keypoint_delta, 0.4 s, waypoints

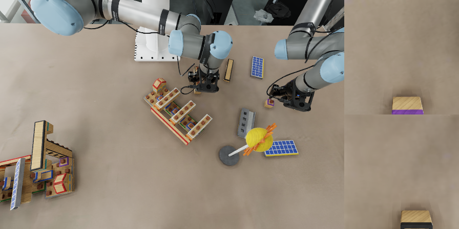R 167 630 477, 0 97 26, -100 -1 4, 50. L 533 623 402, 8 97 25, -96 0 29, 50. Camera 697, 5 90 43, 100 -5 0

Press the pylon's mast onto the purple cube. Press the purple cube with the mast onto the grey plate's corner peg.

R500548495497500500506501499 L499547498503501499495501501
